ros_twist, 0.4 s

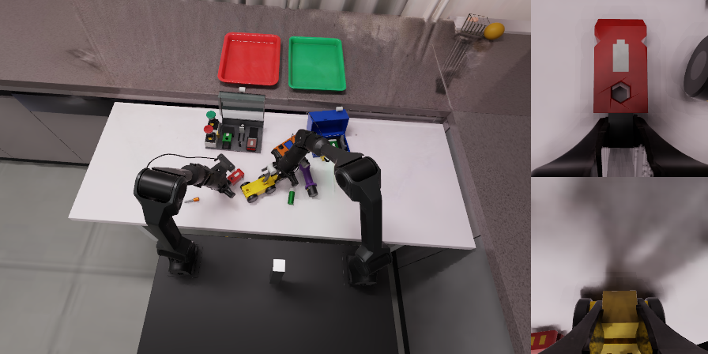R 309 1 32, -24 41 -88, -86 -51 0, 22. L 281 187 19, 32 -29 -90, -68 -74 0, 16. Camera -179 37 995, 46 0 -89, 5 -100 2

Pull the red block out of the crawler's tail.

right_twist: {linear: {x: 0.000, y: 0.000, z: 0.000}, angular: {x: 0.00, y: 0.00, z: 0.00}}
right_gripper: {position: 0.000}
left_twist: {linear: {x: 0.000, y: 0.001, z: 0.000}, angular: {x: 0.00, y: 0.00, z: 0.00}}
left_gripper: {position: 0.000}
